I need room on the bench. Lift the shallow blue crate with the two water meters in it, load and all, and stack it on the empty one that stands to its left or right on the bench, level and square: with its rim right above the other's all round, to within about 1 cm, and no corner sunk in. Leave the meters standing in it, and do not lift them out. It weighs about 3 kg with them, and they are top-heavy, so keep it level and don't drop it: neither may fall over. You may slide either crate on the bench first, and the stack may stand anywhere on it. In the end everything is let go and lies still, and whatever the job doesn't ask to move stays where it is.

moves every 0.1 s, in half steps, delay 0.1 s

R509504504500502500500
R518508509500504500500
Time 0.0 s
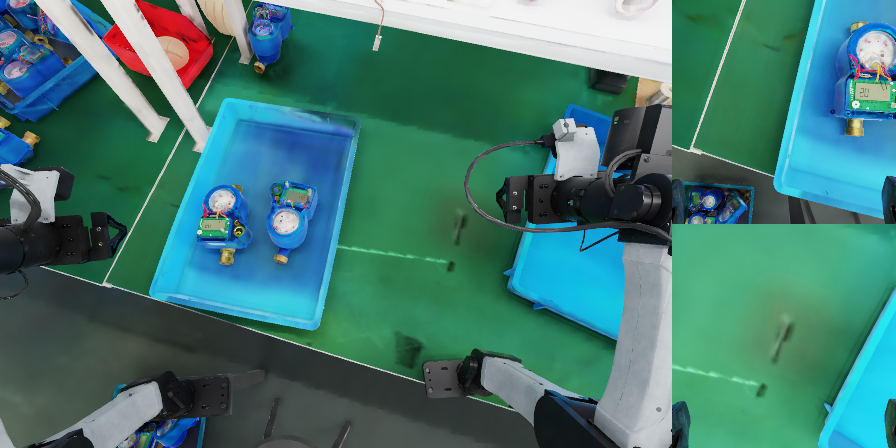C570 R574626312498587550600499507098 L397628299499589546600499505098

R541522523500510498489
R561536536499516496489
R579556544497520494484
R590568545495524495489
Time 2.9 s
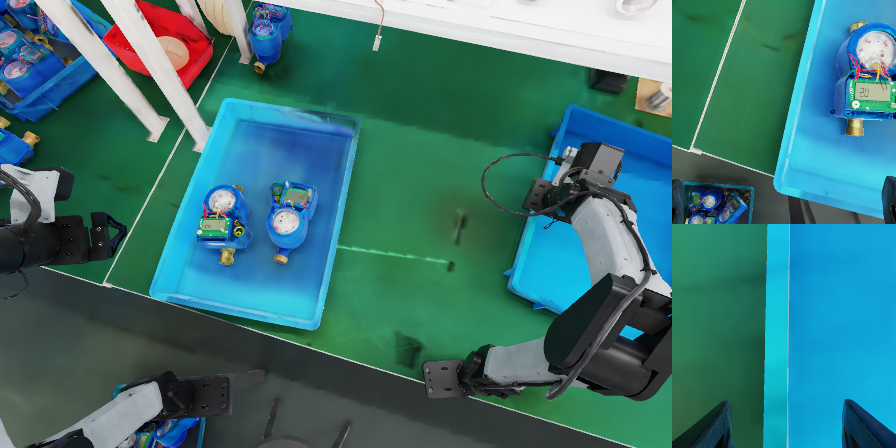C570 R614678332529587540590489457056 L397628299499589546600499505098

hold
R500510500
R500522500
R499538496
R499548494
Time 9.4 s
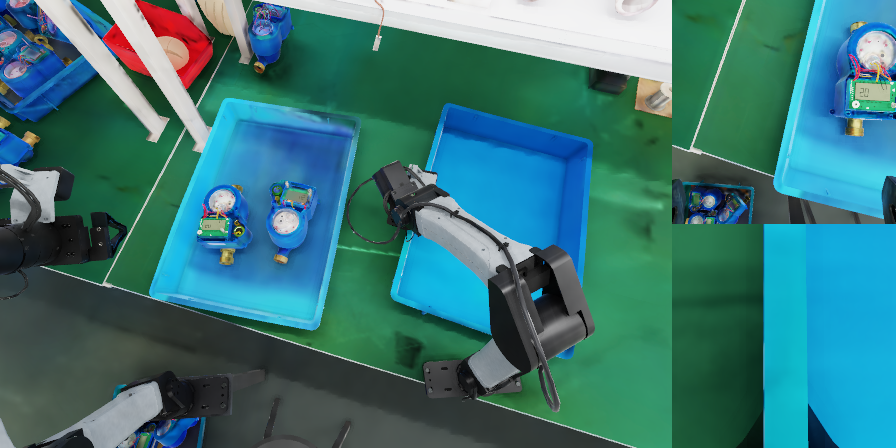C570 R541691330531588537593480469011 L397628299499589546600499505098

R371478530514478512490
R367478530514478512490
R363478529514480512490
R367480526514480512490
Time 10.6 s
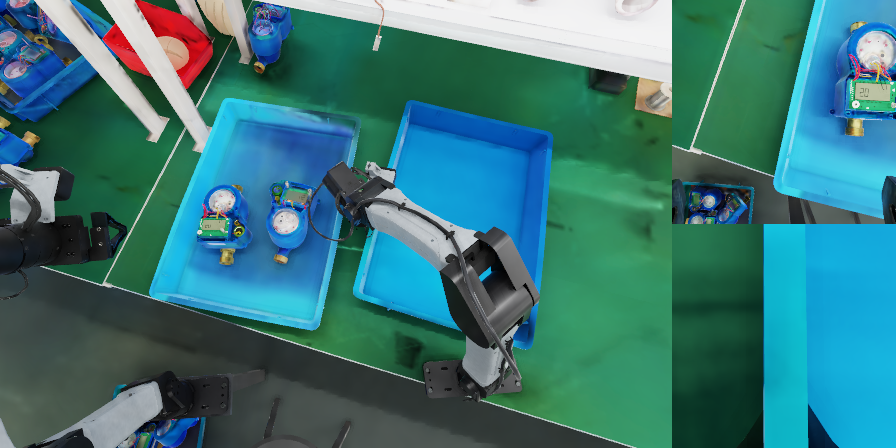C570 R523691332530587538594480472011 L397628299499589546600499505098

R438510517514482512490
R440516517514482510490
R440506517512482510540
R440496515512482510540
R453474509509482502530
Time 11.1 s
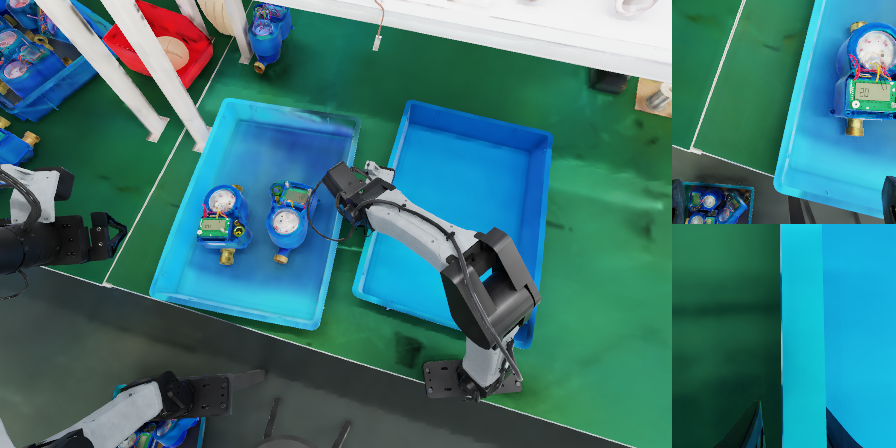C570 R518691334522589541595490471050 L397628299499589546600499505098

R474454505506484491506
R477428510510484490500
R481410518516484489500
R485404519518484489500
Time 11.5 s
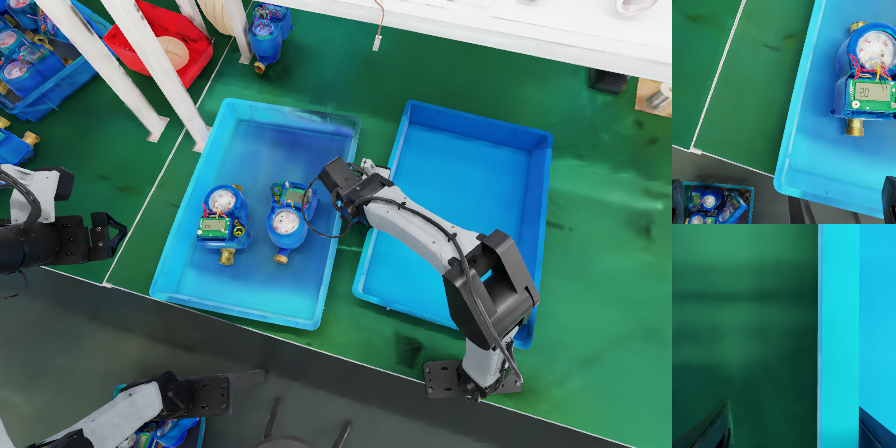C570 R516687332520591536595490472055 L397628299499589546600499505098

R486400521520484488500
R486422521520484488500
R487444519520484488500
R490462514518484487500
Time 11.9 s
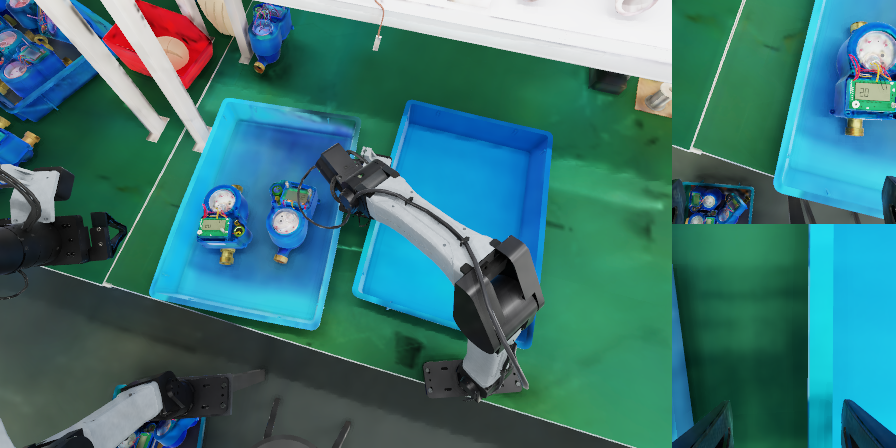C570 R515679333519591538596491472055 L397628299499589546600499505098

R492466512516484485500
R492466514516484485500
R492466514518484485500
R497468515516486485500
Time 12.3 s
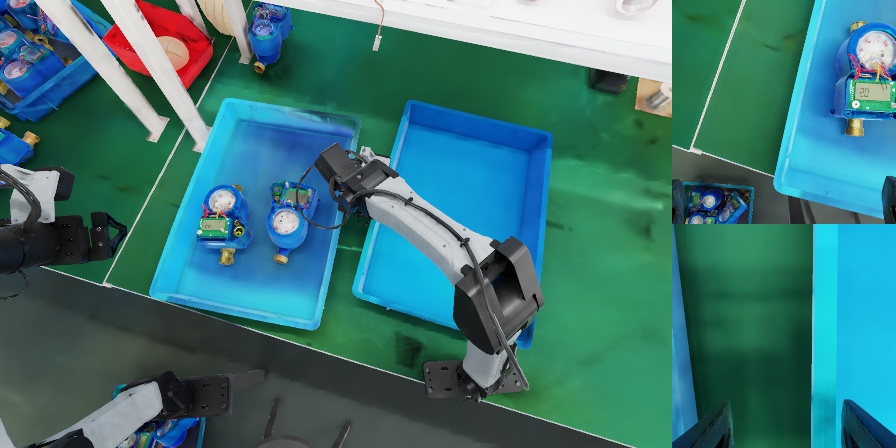C570 R514678333519591538596491473055 L397628299499589546600499505098

R505472515514490487500
R509480517512494490500
R508490513509498492500
R507496505503500493500
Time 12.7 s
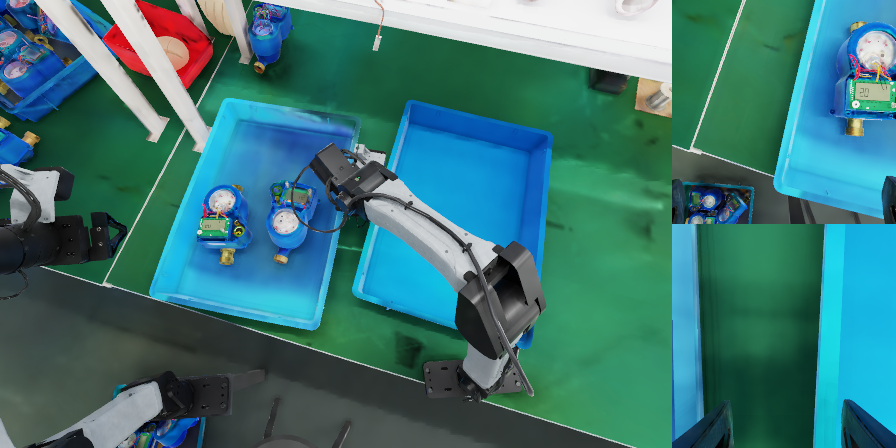C570 R514674335520587545597489478055 L397628299499589546600499505098

R504502501
hold
R500508498
R499508496
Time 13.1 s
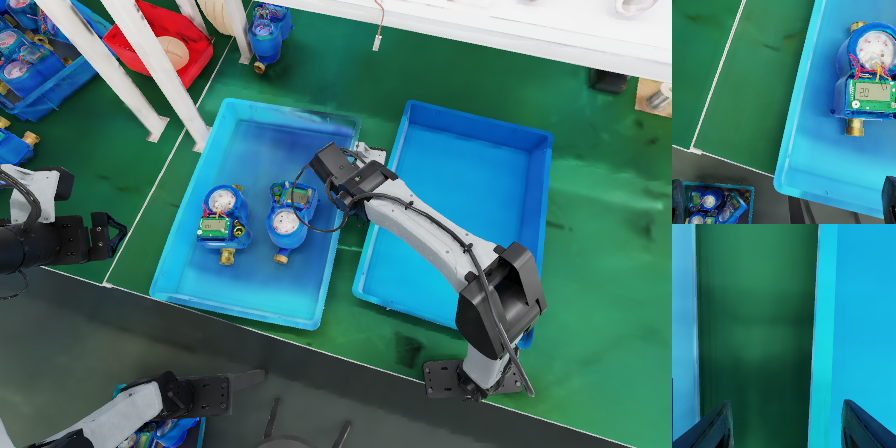C570 R514674335522586546597488478055 L397628299499589546600499505098

R499508496
R500506498
R498506498
R498506498
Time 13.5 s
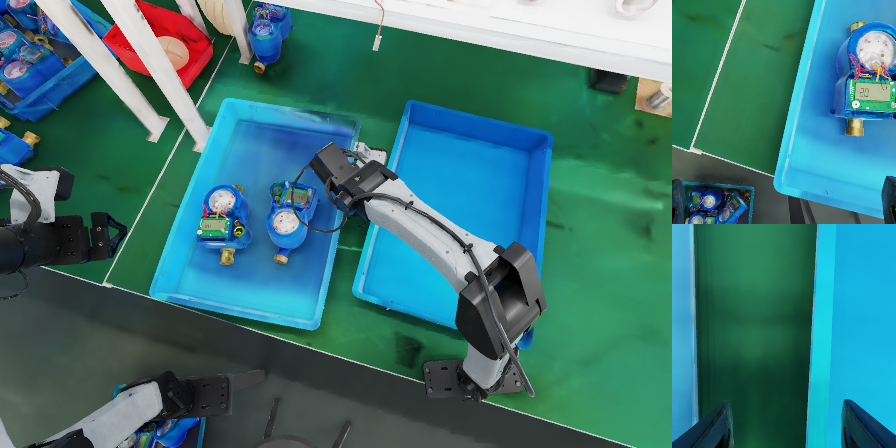C570 R514674335522586546597487478055 L397628299499589546600499505098

R498508498
R500508498
R500508498
R494506499500500502500 L504510513502502500494
R489506498501500504500 L507522525502504498494
R475504494503498508500 L518556552503510495480
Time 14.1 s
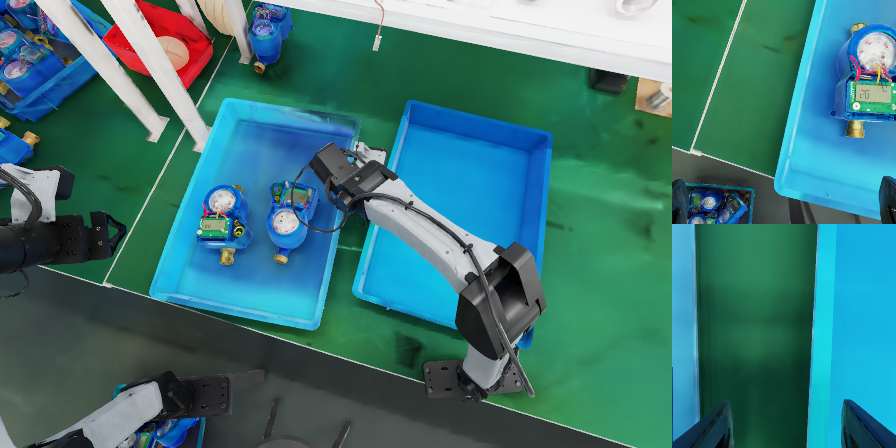C570 R514673335522586546597487478055 L397629300498589546600499505094

R462500495508498513500 L526584573505516493483
R456500492509498515500 L532610573504520489476
R457504488507498515500 L534620565502522487483
R461508485507498515500 L534626551502524487485
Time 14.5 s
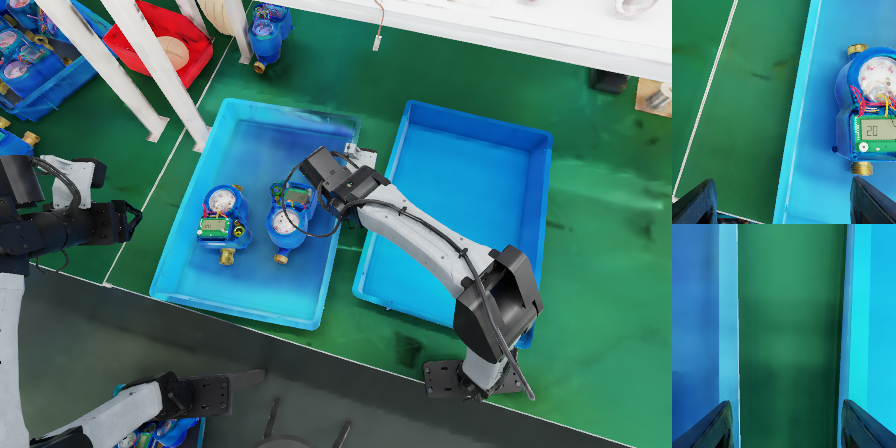C570 R507672335516585551598494479055 L399642313503586551600497498063

R464514482507498515500 L533628545504526489492
R472520481506498513500 L527622528504524489500
R479518484506500513500 L527610515502524489500
R489516486504500509500 L521588506501520492500
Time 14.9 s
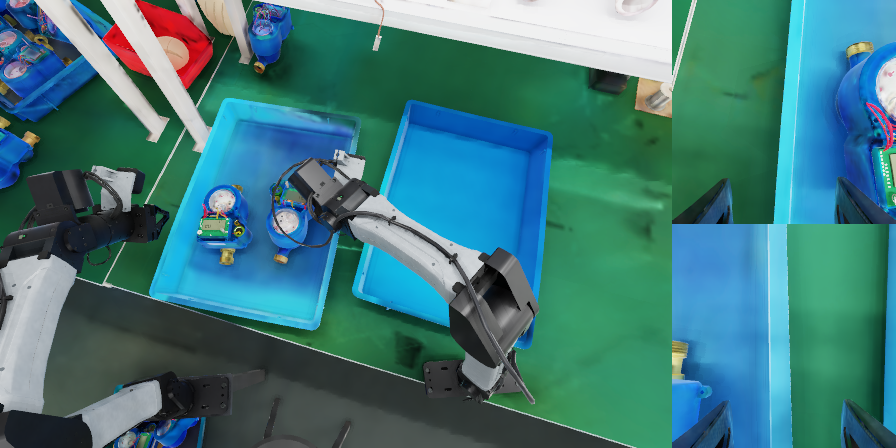C570 R499676334508583556598504481055 L402666321513583554599493487052

R498512488504500509500 L517572503501516494500
R502508489501500506500 L512548500501512496500
R506504489 L510534498501508496500
R504496491 L506518501501506496500
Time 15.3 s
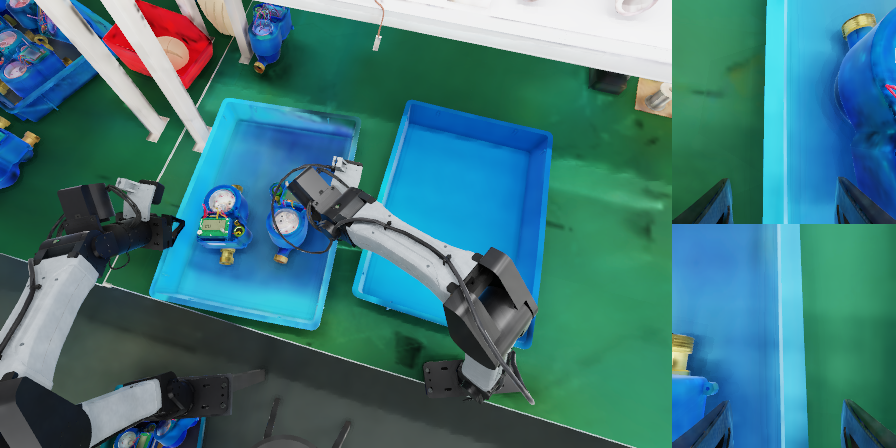C570 R498678334506582556598506481055 L404675321517583553598491481052

R504496491 L504510501
R504496491 L502506502
R504496491 L502504500
R504496491 L500504500
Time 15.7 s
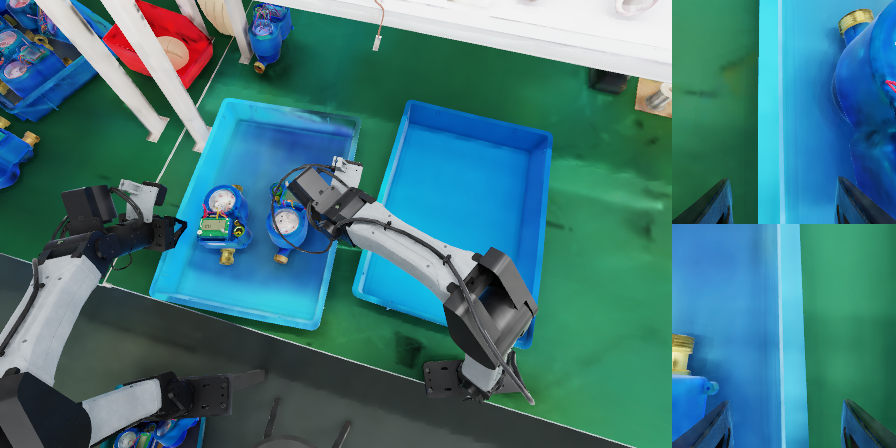C570 R498679333506583556598506481055 L404676321519583553598491480052

R505494493
R502490498 L500504500
R502492498
hold
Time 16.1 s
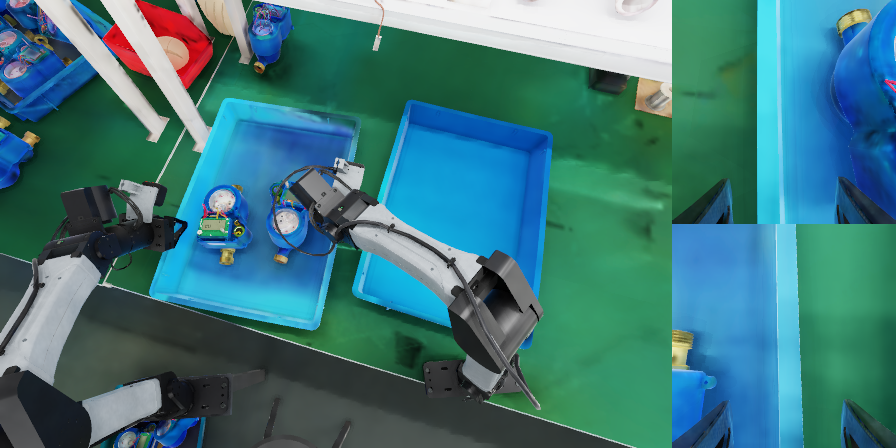C570 R498677333505582557598508481055 L405676321520582553597490479052

hold
hold
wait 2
R498512502 L498510502
R496522503 L496520503
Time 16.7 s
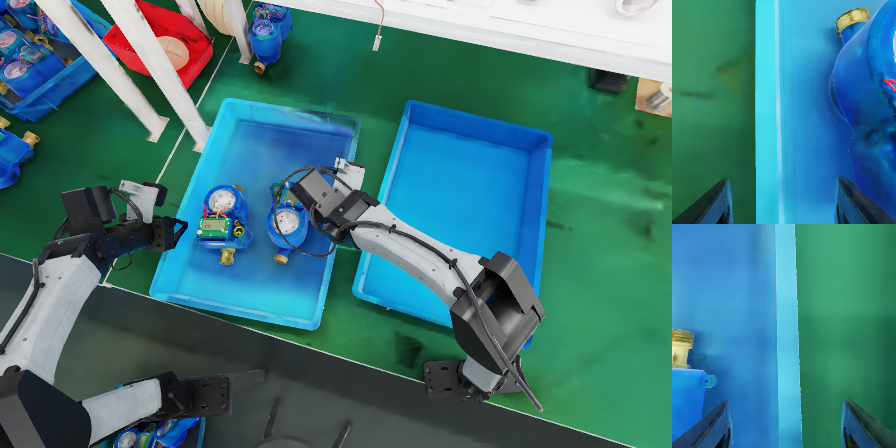C570 R498678332505582557598508481055 L405676322520582553597490479052

R496536501 L498536500
R498548500 L498542498
R500560498 L499546496
R502572498495500495500 L501546496
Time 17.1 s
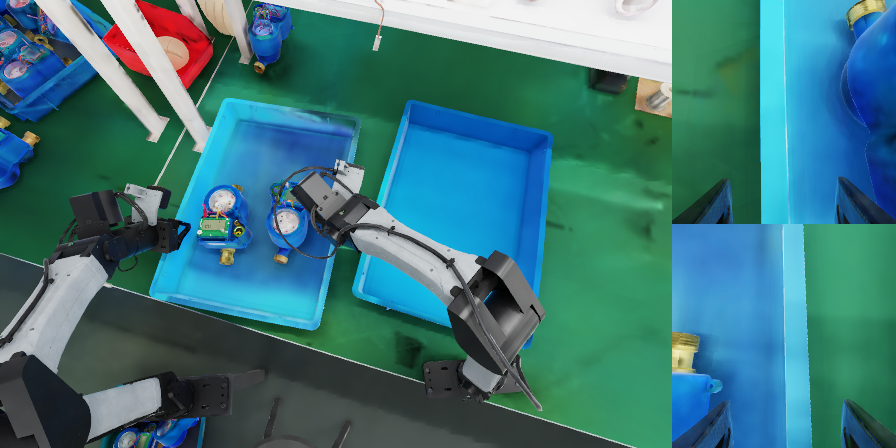C570 R497680333502581559598511481055 L404683322520582554597490479052

R503574495495500493500 L502540498
R507574493492500491500 L502532498
R507558493492500491480 L502518498498500500484
R505544495492500491480 L502506498500500500484
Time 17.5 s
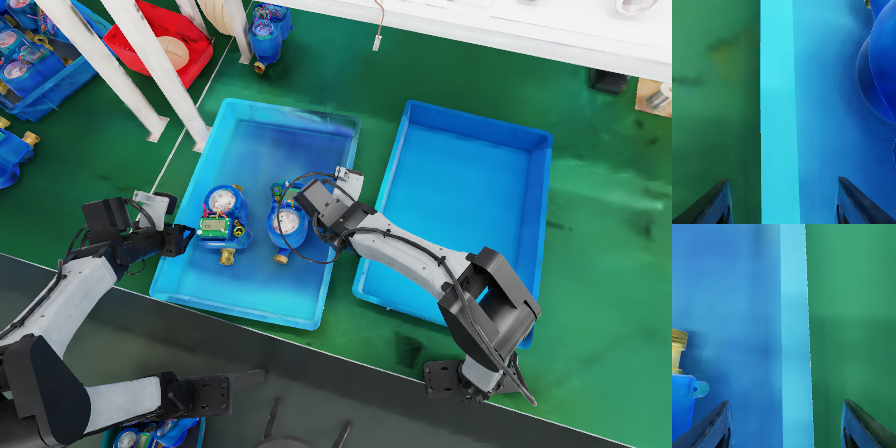C570 R497685333502580559598512481050 L404689322520582553597490480048

R504536497493500493491 L500500500500500500493
R502536498495500493500
R502536498495500493500
R504536497495500493500
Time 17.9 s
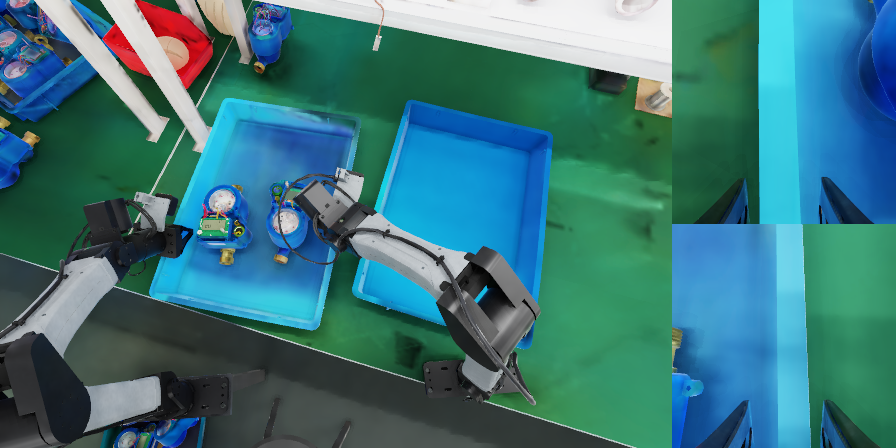C570 R497687333502581559598511481036 L404689322520582553597490480036

R504528499495500493486 L500498502500500500485
R502514500497500496486 L500498502500500500485
R500504502500502498493 L500498502500500500493
hold
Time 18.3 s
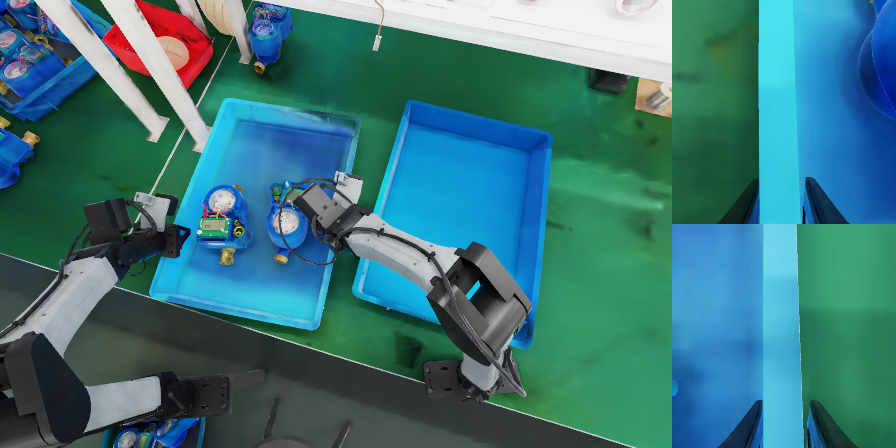C570 R498690332505582557598507481022 L404689322520582553597490480022

R496502503
R496502501
R496502501498500502478 L500498502500500500478
R496502501498500502478 L500498502500500502478
R504502499500502498486 L498498502501502504489
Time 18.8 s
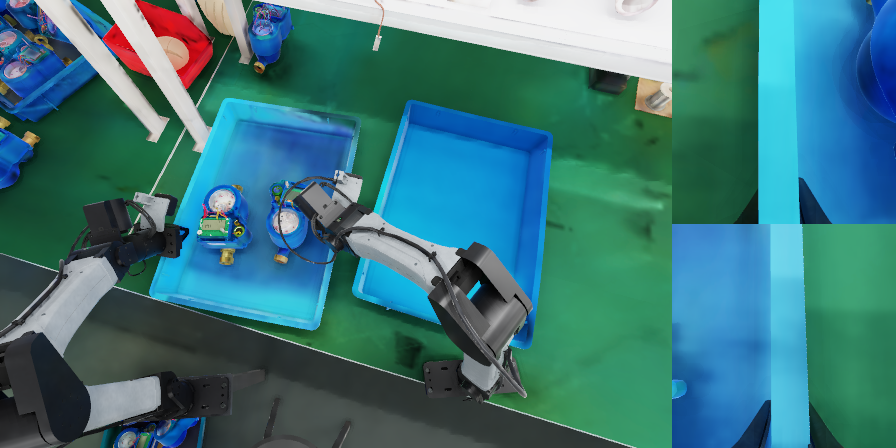C570 R498689333504582557598509481014 L404689321521582553597488481012

R504502499500500498487 L496498501501502506489
R504502499499500496487 L496498501501502506489
R506490499 L494486503
R508480499 L492476503
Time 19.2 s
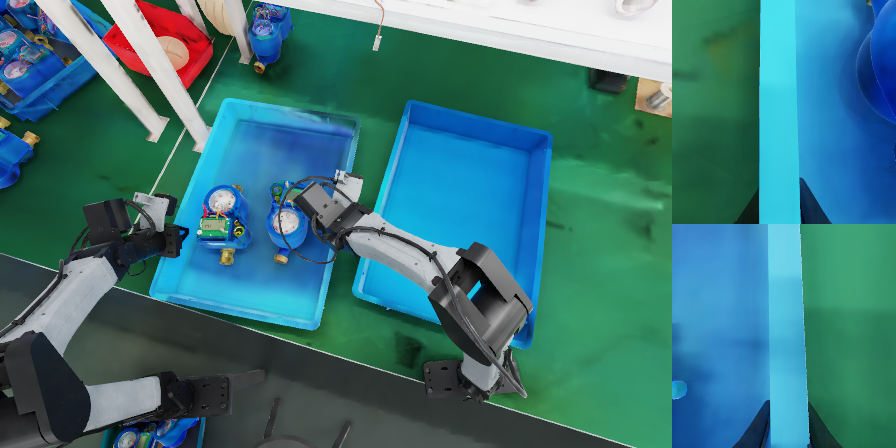C570 R498689333503582557598510480014 L404689321521582553597487481012

R506464501 L492460503503502506490
R505446503503496495490 L493442507505502505490
R505426505505496495490 L494424511509502506490
R506406509508496497490 L495404517513504506490
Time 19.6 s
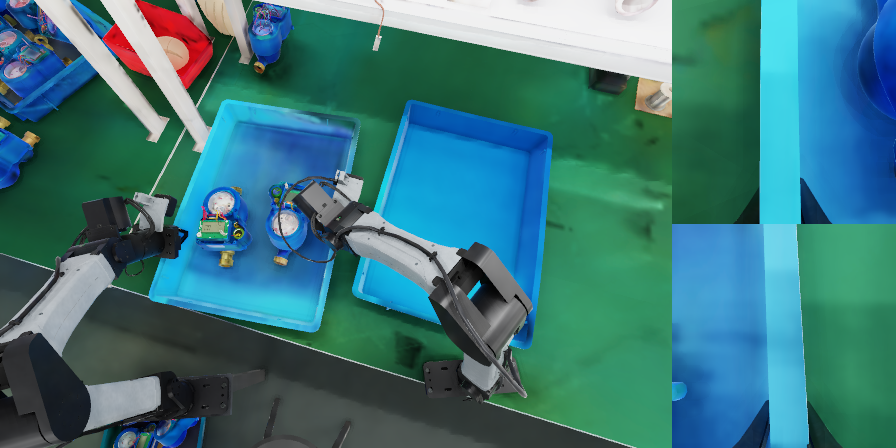C570 R497689331503585553597509479014 L404689318521586546597486483012

R507386517511498496490 L496384525520504507490
R506370521514498497490 L496366531525504506490
R507356525518498499490 L496352535532504506490
R507370529523498502490 L495362542536504508490
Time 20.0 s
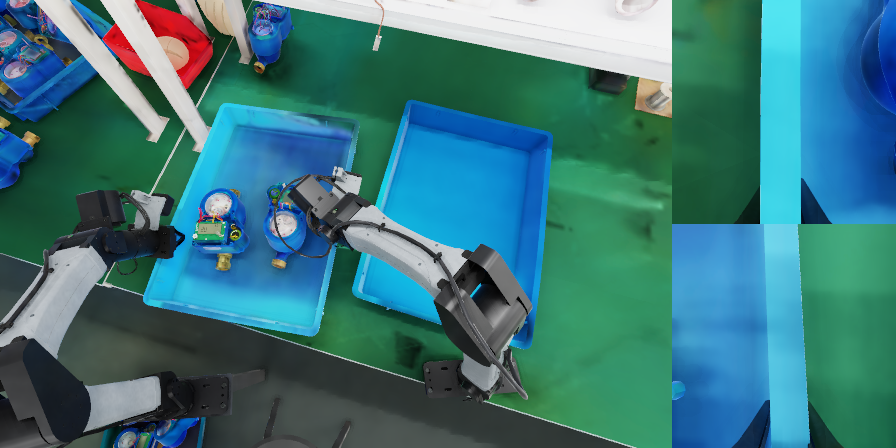C570 R497684328505588547598505479014 L404685315521590538597483484012

R506362533527500503490 L495352548540504507490
R510370535529500501490 L495360552542504507490
R509372539531500502490 L498366553544504506490
R510362541533500502490 L496354556546504508490
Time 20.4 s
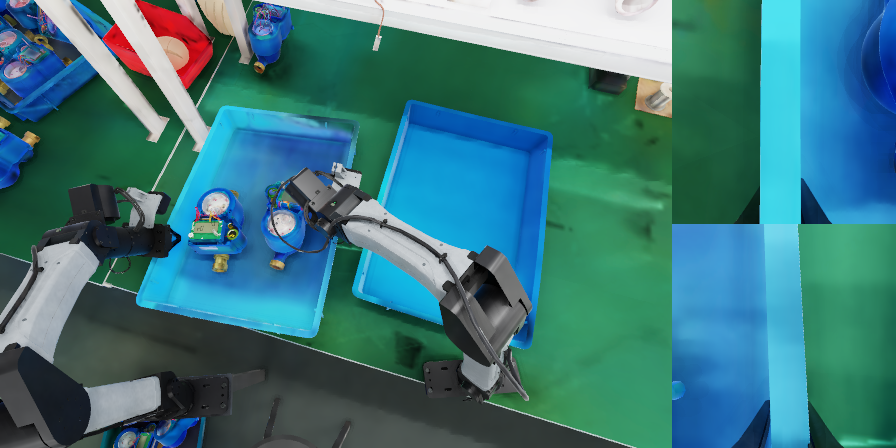C570 R497681327505590544598504479014 L404682314521591535597483485012

R510362541533500502490 L496354556546504508490
R508366543535500502490 L496358558548504507490
R508376545537500501490 L495366560550504509490
R508376545537500501490 L495366560550504509490
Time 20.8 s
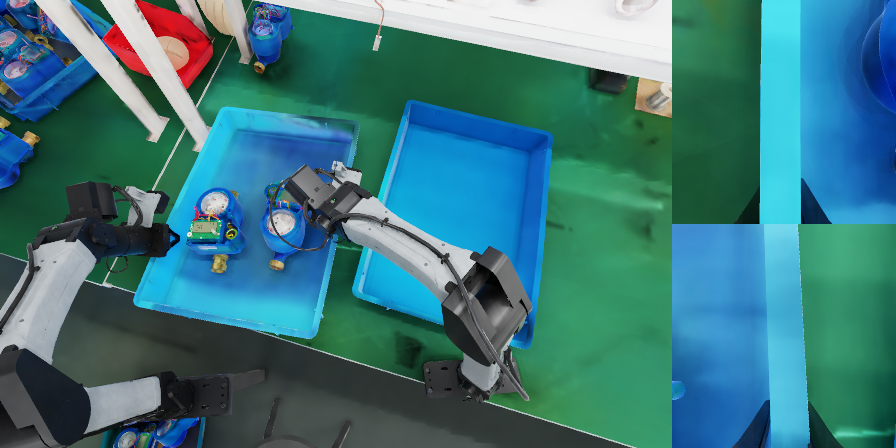C570 R497680327506590542598504479014 L404681314522592533597482485012

R508376545537500501490 L495366560550504509490
R508376545537500501490 L495366560550504509490
R508382545537500503490 L494370558550504507490
R511372539535500502490 L497360551546504508490
R515376526529500501490 L499364541540504505490
